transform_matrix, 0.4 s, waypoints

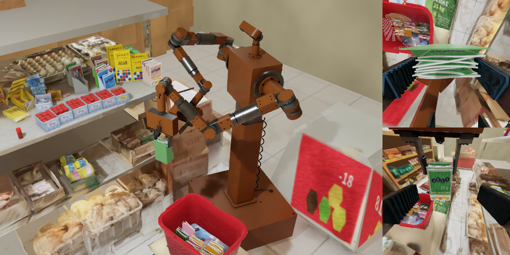R 480 85 -81, 77 55 -32, 58 -81 1, 87. L 560 168 -90, 1 3 -100, 58 -81 -2, 74. Camera 906 1538 957, -28 -78 -56, -94 34 0
right matrix: 0.255 0.580 0.773 0.480 0.191 -0.814 0.548 0.085 0.948 0.008 -0.319 -0.081; gripper: 0.087
left matrix: 0.812 0.583 0.014 0.560 0.582 -0.812 0.030 0.168 0.029 -0.017 -0.999 -0.090; gripper: 0.074

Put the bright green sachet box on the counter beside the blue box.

right matrix: 0.256 0.576 0.776 0.481 0.189 -0.818 0.544 0.086 0.948 0.007 -0.318 -0.077; gripper: 0.088
left matrix: 0.816 0.578 0.016 0.563 0.578 -0.816 0.028 0.139 0.029 -0.014 -0.999 -0.068; gripper: 0.069
